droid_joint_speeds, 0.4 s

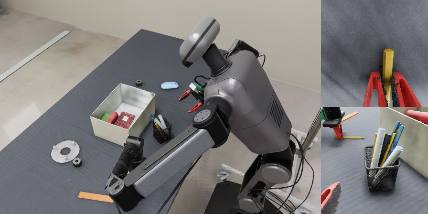R joints -24 114 -17 -120 -50 59, 201 -105 175, 57 73 -37, 79 -61 0, 89. L joints -7 125 -49 35 81 141, 283 268 12, 0 0 -100, 65 76 0, 6. Camera -111 867 1127, 31 -66 -69, -91 -42 0

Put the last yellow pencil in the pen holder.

[0.00, 0.00, 0.00, 0.00, 0.00, 0.00, 0.00, -0.15, -0.03, 0.11, -0.16, 0.06, -0.04, 1.00]
